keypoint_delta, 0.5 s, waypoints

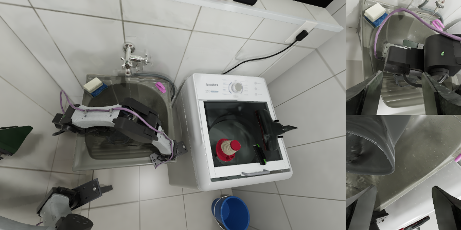R -138 698 269, 26 82 52, 7 -55 83, 72. L -338 452 129, 20 25 95, 89 -45 -7, 50. Camera 783, 20 89 42, 98 -22 0

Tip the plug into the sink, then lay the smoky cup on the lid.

R492509492527497487507500500 L501500500504497499496501501
